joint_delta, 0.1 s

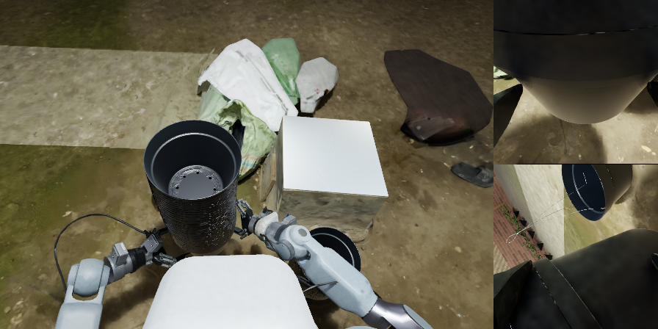R joints -48 50 -11 112 149 7 31, 484 15 376, 55 68 -48, -58 -10 -81, 101. L joints 86 -60 -46 -115 -10 20 61, 384 164 378, 51 -74 -44, -82 -57 0, 101. Camera 0 1 1349, 58 -5 -81, -3 -100 4

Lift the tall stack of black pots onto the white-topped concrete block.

R477486543529526470506500 L460492537474501526493500
